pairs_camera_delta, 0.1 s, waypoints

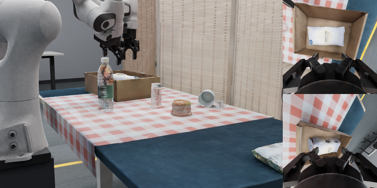R -145 -171 1578, -10 72 69, -75 -52 42, 85. L -69 -196 1765, -2 100 9, -67 -8 74, 85. Camera 319, 0 -98 -19

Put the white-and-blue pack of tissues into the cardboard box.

done
